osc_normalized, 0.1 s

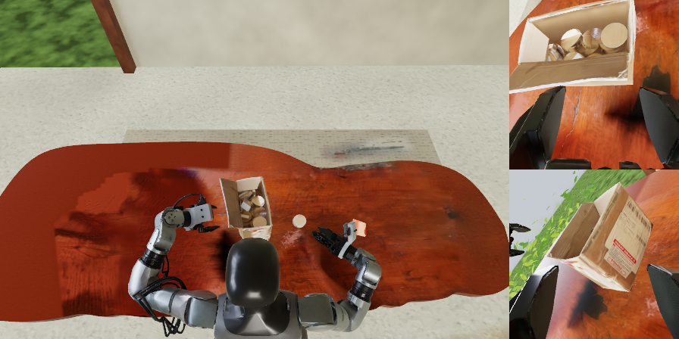R 267 -194 180, 63 77 -8, 48 -47 -74, 64. L 290 143 231, 34 -70 -63, -94 -19 -29, 56. Camera -127 -7 1117, 57 2 -82, 2 -100 -2

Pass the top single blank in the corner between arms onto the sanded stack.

[0.011, 0.010, -0.002, 0.049, 0.009, 0.001, -0.53, 0.014, -0.026, -0.017, 0.026, -0.003, -0.048, -0.34]
